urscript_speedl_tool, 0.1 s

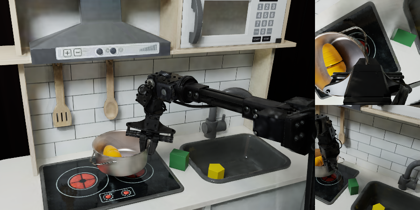R -11 347 602, -11 98 18, 99 12 -6, 6. Camera 420, 1 38 93, 100 -3 0

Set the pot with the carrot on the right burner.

speedl(in_tool([0.029, 0.049, 0.011, 0.00, 0.00, 0.00]), a=5)
rq_move(255)
